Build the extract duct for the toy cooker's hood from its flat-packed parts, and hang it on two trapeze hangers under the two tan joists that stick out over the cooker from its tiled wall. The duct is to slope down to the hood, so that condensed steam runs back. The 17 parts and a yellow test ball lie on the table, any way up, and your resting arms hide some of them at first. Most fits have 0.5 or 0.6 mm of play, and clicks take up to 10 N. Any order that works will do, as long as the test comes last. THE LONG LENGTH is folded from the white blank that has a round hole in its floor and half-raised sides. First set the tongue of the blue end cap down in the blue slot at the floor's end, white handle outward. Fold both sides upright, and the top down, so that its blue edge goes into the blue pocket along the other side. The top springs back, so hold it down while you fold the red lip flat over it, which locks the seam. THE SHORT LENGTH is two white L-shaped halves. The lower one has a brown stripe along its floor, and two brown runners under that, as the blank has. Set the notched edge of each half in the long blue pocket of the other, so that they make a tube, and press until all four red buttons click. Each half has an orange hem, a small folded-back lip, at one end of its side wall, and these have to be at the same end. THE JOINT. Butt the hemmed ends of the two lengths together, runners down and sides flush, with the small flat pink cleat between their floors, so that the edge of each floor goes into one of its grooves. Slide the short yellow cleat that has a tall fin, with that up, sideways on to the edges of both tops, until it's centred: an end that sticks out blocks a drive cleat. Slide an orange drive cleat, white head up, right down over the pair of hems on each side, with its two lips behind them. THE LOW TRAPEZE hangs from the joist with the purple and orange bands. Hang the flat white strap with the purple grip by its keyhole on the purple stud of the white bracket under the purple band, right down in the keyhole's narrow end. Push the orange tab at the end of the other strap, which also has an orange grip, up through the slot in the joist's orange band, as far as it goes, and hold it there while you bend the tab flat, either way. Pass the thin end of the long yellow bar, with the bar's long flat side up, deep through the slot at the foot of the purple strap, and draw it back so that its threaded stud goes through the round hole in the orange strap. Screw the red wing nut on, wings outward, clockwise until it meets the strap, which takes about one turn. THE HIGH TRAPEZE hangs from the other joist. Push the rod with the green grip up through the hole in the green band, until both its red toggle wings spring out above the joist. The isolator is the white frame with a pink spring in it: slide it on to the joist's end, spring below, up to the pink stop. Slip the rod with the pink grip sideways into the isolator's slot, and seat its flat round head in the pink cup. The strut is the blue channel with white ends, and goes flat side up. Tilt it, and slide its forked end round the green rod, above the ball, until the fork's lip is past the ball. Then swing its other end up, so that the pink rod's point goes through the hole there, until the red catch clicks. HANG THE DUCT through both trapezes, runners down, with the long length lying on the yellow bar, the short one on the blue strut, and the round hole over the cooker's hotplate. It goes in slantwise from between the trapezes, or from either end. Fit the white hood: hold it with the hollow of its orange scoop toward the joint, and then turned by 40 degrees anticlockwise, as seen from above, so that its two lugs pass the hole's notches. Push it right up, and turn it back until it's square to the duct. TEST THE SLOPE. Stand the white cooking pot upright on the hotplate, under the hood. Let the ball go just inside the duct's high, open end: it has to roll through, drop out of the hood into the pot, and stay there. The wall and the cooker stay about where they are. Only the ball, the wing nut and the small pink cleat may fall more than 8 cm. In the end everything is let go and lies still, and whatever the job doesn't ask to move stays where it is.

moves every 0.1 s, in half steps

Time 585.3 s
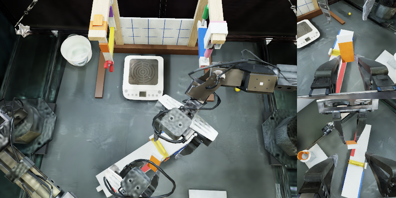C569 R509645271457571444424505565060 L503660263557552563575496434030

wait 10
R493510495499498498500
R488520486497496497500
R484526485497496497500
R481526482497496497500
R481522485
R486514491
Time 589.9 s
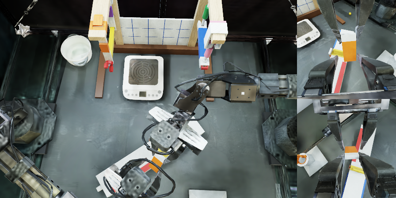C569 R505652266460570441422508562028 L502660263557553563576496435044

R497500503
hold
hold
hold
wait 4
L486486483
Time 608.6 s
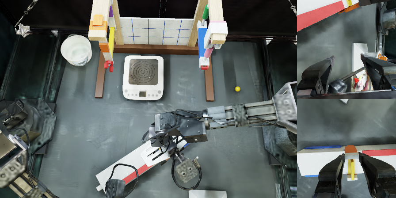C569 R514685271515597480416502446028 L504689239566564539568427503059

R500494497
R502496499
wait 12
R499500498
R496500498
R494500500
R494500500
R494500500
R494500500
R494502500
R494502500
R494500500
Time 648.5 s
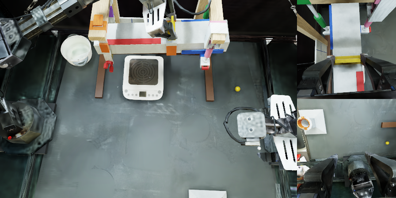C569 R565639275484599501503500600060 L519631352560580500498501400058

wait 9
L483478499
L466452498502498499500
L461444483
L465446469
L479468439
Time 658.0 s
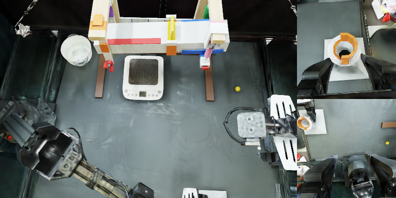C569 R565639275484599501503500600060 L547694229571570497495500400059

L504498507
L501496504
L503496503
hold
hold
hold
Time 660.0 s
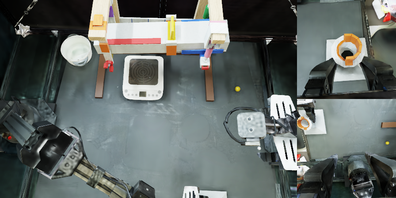C569 R565640275483598502504499600060 L547694230571571497495500400042

R465510493511498528500 L492444507
R462512490515496532500 L477430520503504495490
R465512490515496532500 L462430533509510492490
R471510494512498526500 L458446534511512491490
R472510495511496525500 L453452538511512491490
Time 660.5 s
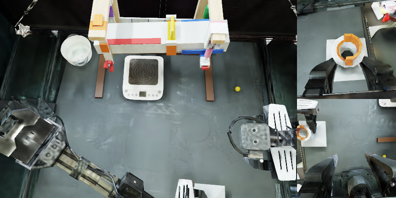C569 R557642273462592510503491600060 L541681236573568497491506401042

R472510495511498525500 L449458542512512492490
R472510495512498526500 L446458547513512491490
R482506497510498518500 L464474534509508495490
R480506499510498518500 L463474537509508495490
R476506500510498521500 L456472544510508494490
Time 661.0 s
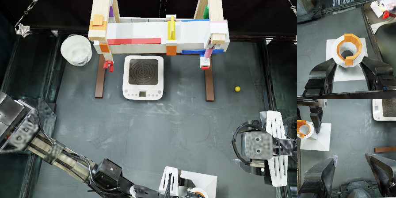C569 R551643272447584516505484599060 L531673243577564497483515402042

R472510495511496525500 L448464553513510491490
R482506494507496518500 L465478539509506495490
R479506494509496519500 L463482537510506496490
R476508497511498522500 L455482542513508497490
R471508494513498524500 L445472550513510494490
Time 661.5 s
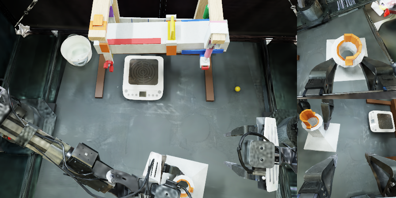C569 R546644271434573520507479598060 L521664252580560497479523405042

R480510496510496515500 L463486537510508496490
R479510497512498516500 L463488537511508498490
R476510497513498521500 L456486544513510497490
R472510495513496524500 L447478549515512495490
R480510496510496515500 L465490536511508498490
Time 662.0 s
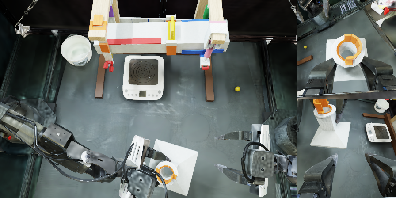C569 R540645270424561524509474596060 L511655260583555495474532409042

R479508497512498516500 L463494537511506498490
R475510495513498521500 L455492542513508499490
R474512491514496525500 L449480547516510497490
R482508494512496516500 L465496536510506499490
R475508495516496521500 L483514517
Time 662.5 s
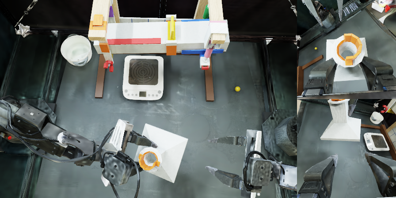C569 R535646268416547527513470594060 L503648268586551494470541414042

R465510493518496530500 L497526505502500506490
R460514490520496535500 L500528503501500507490
R457510487523494538500 L501528502502500506490
R455510488523494538500 L501526502
R457508490524494540500 L503524500
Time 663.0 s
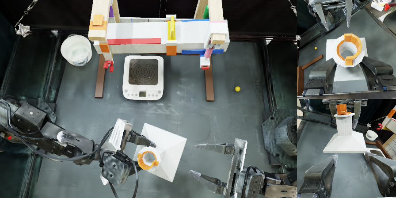C569 R525649265406520528520464591060 L502649268585552494469541414042

R473504494517496525500 L503518500
R476502497515498524500 L501514502
R476502500514500525500 L500508500
R474502501514500525500
R484500503510500518500
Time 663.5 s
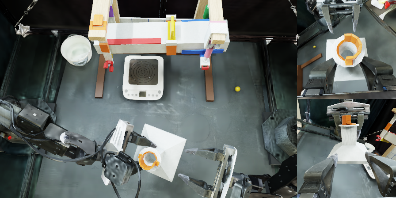C569 R520651264404502528524459588060 L502651268585553495469541414042

R489496502506500516500
R489494502504500517500
R487494501504500517500
R484492500506500519500
R483488499506500519500
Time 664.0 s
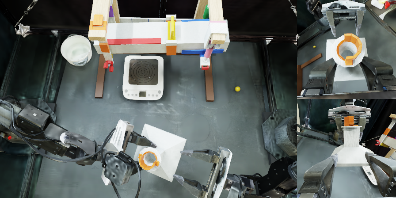C569 R517653263404492527528457586060 L502651268585553495469541414042

R487488501504500517500
R493488501502500511500
R495488504499500508500
R500486503498500507500
R500488506
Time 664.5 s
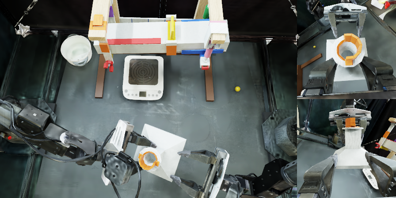C569 R515653263404486526529456585060 L502651268585553495469541414042

R500488503
R500486503
R500490503
R501494502
hold
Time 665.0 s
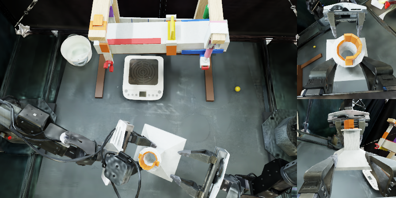C569 R515652263405485526531457585060 L502651268585553495469541414042

R501496502
hold
R500496500
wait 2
R490496506
R479488510
R472490514
R469488513501500502500
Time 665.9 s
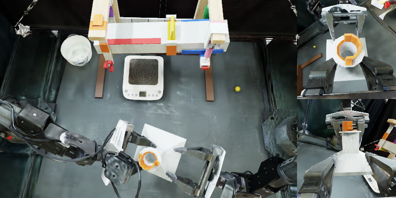C569 R511651265405484527531458585060 L502651268585553495469541414042

R481490509
R481496506
R480498504
R478496506501498502500
R487500503
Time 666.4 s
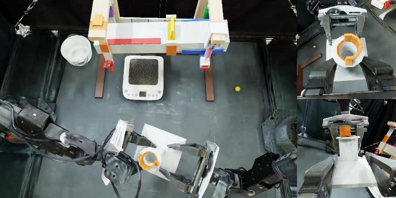C569 R507648267405482526532458585060 L502651268585553495469541414042

R487506501
R486506502
R483508502
R480506504
R486508502
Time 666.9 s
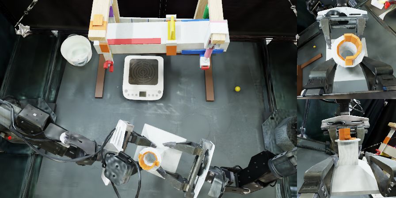C569 R505647268405481526532459585060 L502651268585553495469541414042

R492508499
R496510498
R497512497
R497510497
R496512498
R497506497
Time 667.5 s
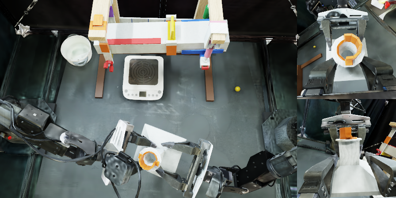C569 R504648267405482526531458585060 L502651268585553495469541414042

hold
hold
hold
R500502500502500499469
R500502500502500499469
R500502503500502500481
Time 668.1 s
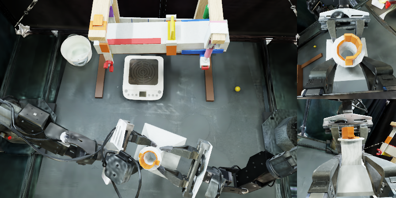C569 R504649267405483525530457585042 L503651269585553495469541414042

R500498503500502500488
R501498502500502500488
R501498502500500500488
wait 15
L500500500500500500519
L499500498500500500519
L500500500500500500513
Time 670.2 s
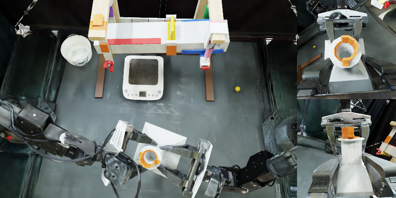C569 R504649268405483526531457585042 L502651268585553494469541414059

R499498496 L502500506
R499498496 L501500507
R500498497 L501500504
L502498506
R500498497 L501498504
L501500504
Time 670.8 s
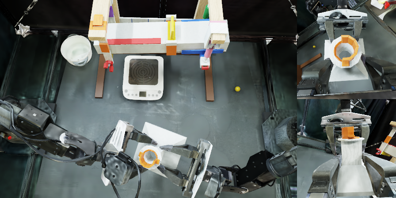C569 R504649268405483526531457585042 L502651268584553495469540414059

hold
R499496498
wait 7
L479486503
L457472503
L442468503
L436470497
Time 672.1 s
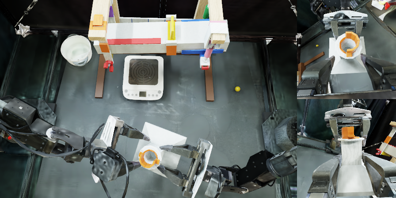C569 R504649268405483526531457585042 L496646270585552495470541414059

L456486496
L478500496
L490510498
L495510497
L493512495
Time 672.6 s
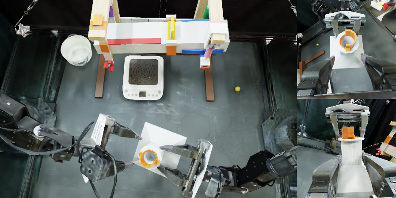C569 R504649268405483526531457585042 L492644270585552495470540414059

L495510494
L496508495
L499504498
hold
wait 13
R499522498
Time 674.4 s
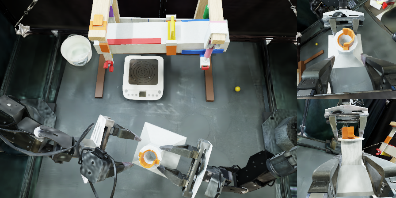C569 R504649268405483526531457585042 L492645269585553495469540414059

R500542500
R500564503
R500576506
R500576527498504501490 L481504506500500503500
R499572554497510503490 L464506510500500506500
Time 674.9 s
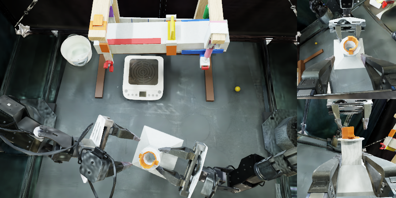C569 R503659269406481527532460586042 L490646270584554495469540414059

R501554552498512501490 L467502510
R500540561498512501490 L473526515501498507500
R498538568495512504490 L475554519501500513500
R496538581495514507490 L475568527500498516500
R497534588495516507490 L476568534498496515500
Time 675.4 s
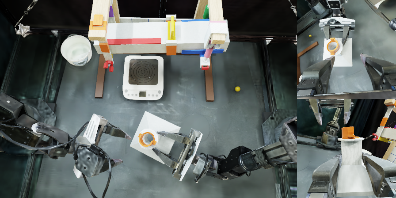C569 R502666283410477536542465584042 L484655273579561495465537414059

R497530585495516507490 L475568535498496515500
R496530583494516505490 L475572535498498515500
R499524557495510504490 L484546524498498510500
R499522554497510503490 L481548527498498510500
R499522557495510504490 L477560531496498511500
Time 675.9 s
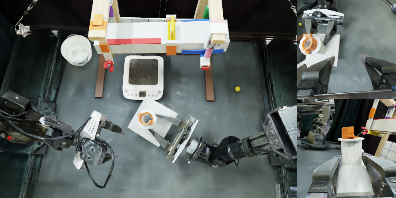C569 R501669298414474545551471581042 L479668278573569494462532413059

R500524567495512504490 L473570536495496512500
R501520552497510503490 L482550529497496508500
R501518550497508503490 L482546534497496505500
R499516548495508504490 L481554543494496502500
R499518559495510504490 L479562555493494504500
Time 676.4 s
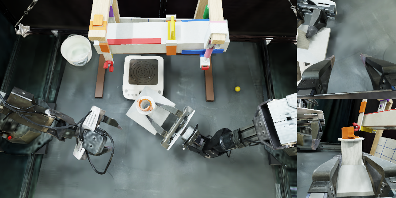C569 R500671309419472551558476578042 L474680286569572493463527411059

R501514565495512504490 L487550567496492493500
R501514565495512504490 L495536579495492488500
R501514544496508501490 L500518555498492489500
R503512521 L500510524503492492500
R503512519497504500490 L499512517503492492500
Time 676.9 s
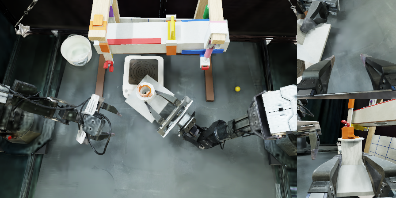C569 R499671318423470557563480575042 L474685297574567495466530411059

R499512541496506501490 L504508544504482483500
R498510565494512505490 L508502573506474476500
R503512561494512502490 L507498569504476483500
R503510564494512502490 L505492573510478484500
R498506571494512505490 L503490574514480483500
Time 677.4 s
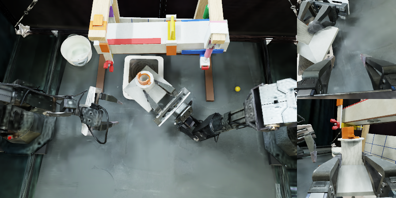C569 R498671329428468562569485571042 L476685309583556508482540410059

R499508557494510502490 L502492560512484487500
R501506565494512505490 L497492558514484488500
R498508571492514507490 L497490564516482488500
R500508561493512504490 L496492556512484489500
R502506567493512504490 L493490559513482491500
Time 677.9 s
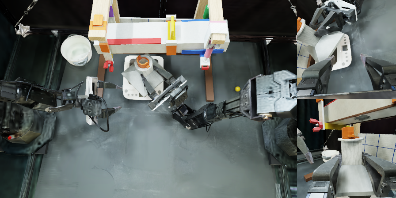C569 R497670342435467569575491566042 L476682320586546522495550414059

R499508572491512505490 L490488562518482490500
R500508558493510504490 L490492549515484493500
R503512534496506501490 L487492549515484495500
R503512516 L487492549513484497500
R501512504 L484492548512484495500
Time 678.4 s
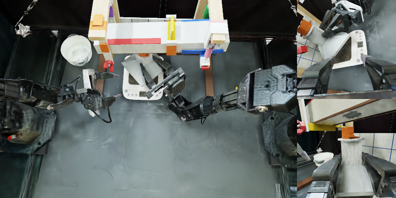C569 R497669351440468573578496562042 L475679331585537537508561421059

R501512502 L487494540510488496500
R501512502 L484494530509490498500
R503512500 L483494523507492499500
R503510503 L485494519507492499500
R501506502 L483492517506492498500
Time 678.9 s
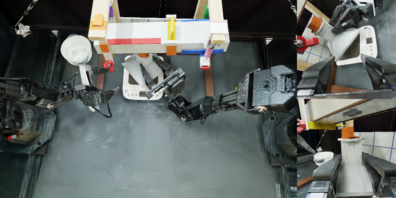C569 R497670351440468573578496562042 L473677337583533544513566426059

L485490516506492498500
L485490516506492498500
L486490515504494499500
L488494511
L491500508
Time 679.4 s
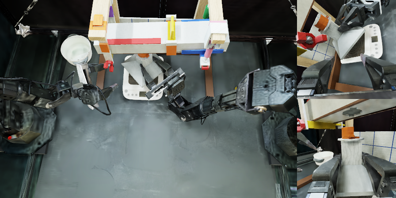C569 R497670351440468573578496562042 L471675339582531548516568429059

L492502507
L492502507
L493502504
L493502504
L497502503
L497500503
